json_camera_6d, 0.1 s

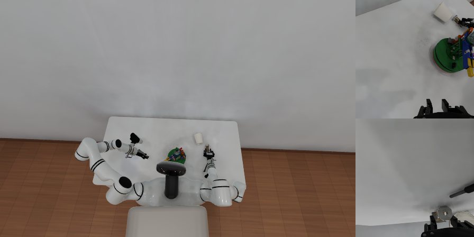R 249 262 1526, 2 -50 87, -100 -4 0, 34. L -233 274 1369, 44 37 82, 68 47 -57, 24. Camera 1473, 1 -50 -86
{"right": {"position": [0.249, 0.262, 1.526], "rotation": [-0.032, 0.868, 0.496, -0.999, -0.039, 0.004], "gripper": 0.034}, "left": {"position": [-0.233, 0.274, 1.369], "rotation": [0.594, -0.803, 0.047, 0.676, 0.467, -0.569], "gripper": 0.024}}

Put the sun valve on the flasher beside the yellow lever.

{"right": {"position": [0.248, 0.259, 1.529], "rotation": [-0.032, 0.867, 0.497, -0.999, -0.038, 0.002], "gripper": 0.036}, "left": {"position": [-0.233, 0.275, 1.369], "rotation": [0.595, -0.803, 0.047, 0.676, 0.467, -0.570], "gripper": 0.023}}
